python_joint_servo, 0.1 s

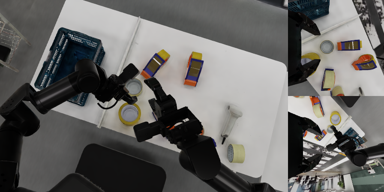R joints -42 -57 50 -143 21 32 55, 432 -47 371, 49 55 -67, 58 37 73, 80. L joints -46 27 -53 -89 90 71 46, 462 57 108, 28 -19 -94, -53 -85 1, 99. Camera 235 -78 1293, 18 4 -98, 30 -96 1
right.servo_j([-0.738, -1.002, 0.873, -2.487, 0.364, 0.556, 0.959])
right.gripper.move(0.080)
left.servo_j([-0.798, 0.463, -0.922, -1.545, 1.567, 1.243, 0.796])
left.gripper.move(0.099)

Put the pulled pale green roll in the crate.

left.servo_j([-0.800, 0.459, -0.924, -1.539, 1.562, 1.242, 0.793])
left.gripper.move(0.100)
